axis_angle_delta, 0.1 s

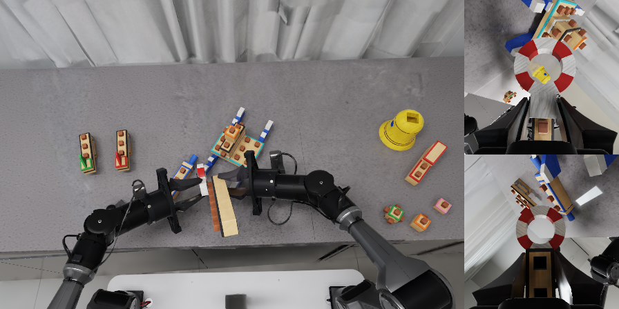R 262 21 156, 19 91 -36, -71 -13 -69, 31. L 249 79 158, 49 -80 -35, 72 14 68, 31. Camera -6 -8 888, 42 1 -91, -2 -100 -2

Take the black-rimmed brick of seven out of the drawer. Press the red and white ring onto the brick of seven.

right position: 0.0 0.0 0.0; gripper: 0.0
left position: 0.1 -0.3 0.0; rotation: 0.82 0.20 0.54 0.1; gripper: 0.0
